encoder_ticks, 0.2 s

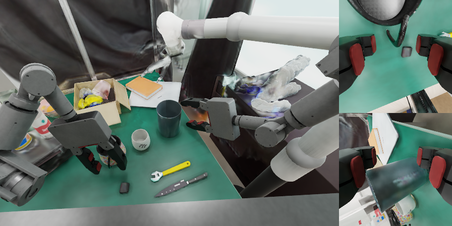R joints 5 94 -71 -87 -26 40 -98, 721 -137 106, 64 54 -54, -50 -24 -83, 106. L joints -128 -89 122 -95 -45 124 -52, 448 239 75, -18 -23 -96, -4 -97 24, 106. Torso joints 579. Base. Head -3 48. Camera 135 -5 766, 67 -4 -74, -5 -100 0
2108,3112,1242,1060,1753,2508,929,106,588,1037,3435,963,1535,3458,1459,106,579,0,0,2048,2013,2594

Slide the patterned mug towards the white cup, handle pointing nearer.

2108,3112,1242,1060,1753,2508,929,106,587,1052,3443,946,1513,3460,1439,106,579,0,0,2048,2013,2594
